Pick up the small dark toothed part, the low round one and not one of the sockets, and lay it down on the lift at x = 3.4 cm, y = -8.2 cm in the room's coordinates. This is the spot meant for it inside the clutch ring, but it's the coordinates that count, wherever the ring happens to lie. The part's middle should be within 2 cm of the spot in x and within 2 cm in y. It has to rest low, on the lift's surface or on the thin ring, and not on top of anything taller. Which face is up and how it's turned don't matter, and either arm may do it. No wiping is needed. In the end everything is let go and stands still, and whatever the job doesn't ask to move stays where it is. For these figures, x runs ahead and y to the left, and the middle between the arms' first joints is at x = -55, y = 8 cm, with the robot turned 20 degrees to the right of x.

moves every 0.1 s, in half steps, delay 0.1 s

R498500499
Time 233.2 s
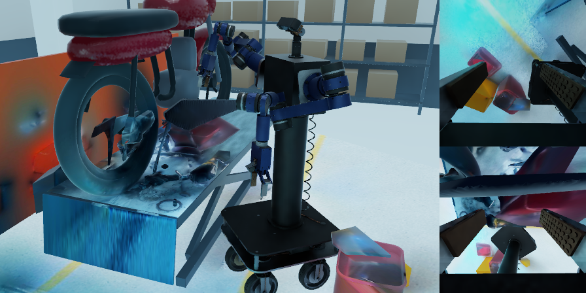C520 R471613804475596491539518590076 L531664584497600499465499594076

R494500498504502501500
R490502498508504501500
R485502495511506500500
R482504491513508500500
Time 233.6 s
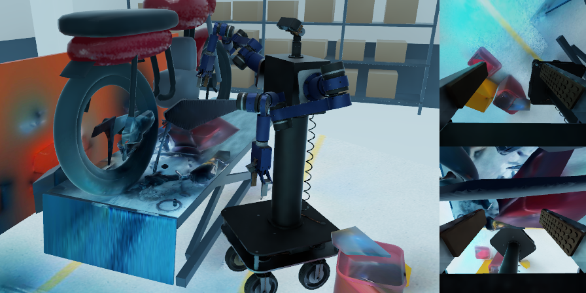C520 R469613804475597496542515590076 L531664584497600499465499594076

R480508486514508503500
R480512480516506502500
R481518472518506502500
R484526462518506502500
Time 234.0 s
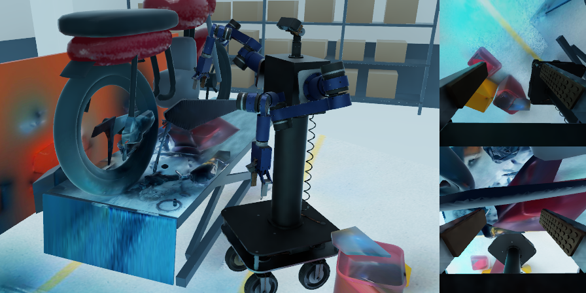C520 R464615801473596508548506588076 L531664584497600499465499594076

R489534454516504502500
R496544445516502502500
R505554440515500501500
R516562438513498500500
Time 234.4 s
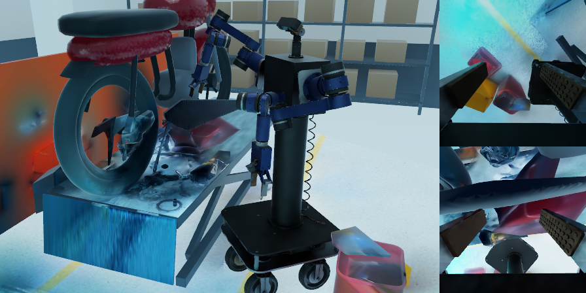C520 R461623791472594521552497585076 L531664584497600499465499594076

R528570434511496500500
R539574433508496496500
R548576439506496496500
R554574445506496496500
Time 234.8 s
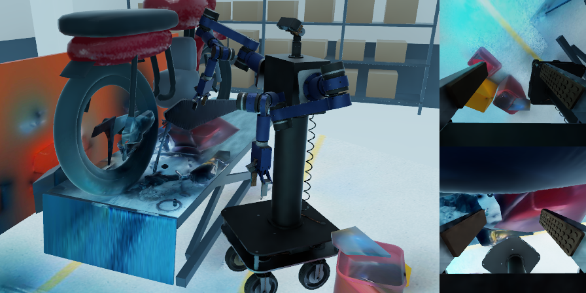C520 R467637777472592527552491585076 L531664584497600499465499594076

R558568451504496495500
R558560457502496494500
R550548469
R540536478
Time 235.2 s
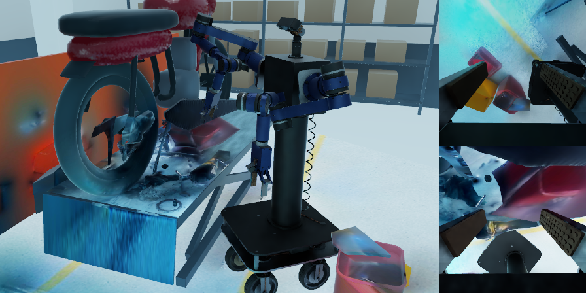C520 R478650767474592528550488586076 L531664584497600499465499594076

R526520486
R511508493
hold
hold
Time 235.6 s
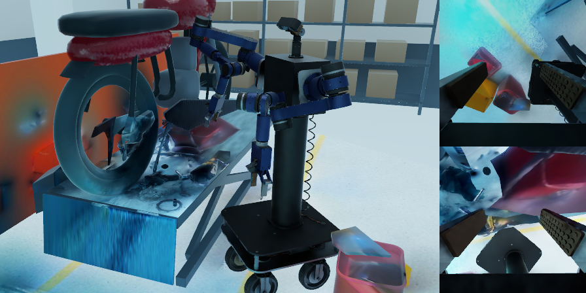C520 R482654765474592528550488586076 L531664584497600499465499594076

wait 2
R498502495
R481512482
R461524467497500503500
R444538454495502507500
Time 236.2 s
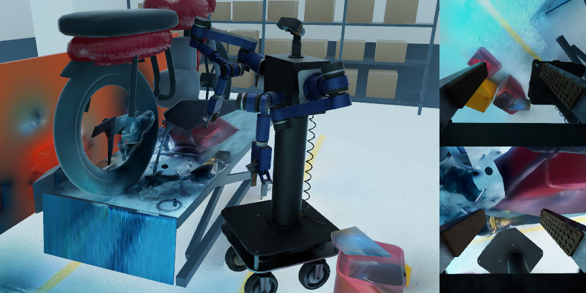C520 R479656762473592527550489586076 L531664584497600499465499594076

R429550449496504511500
R416562450497504514500
R408572460501502515500
R404584471505502517500
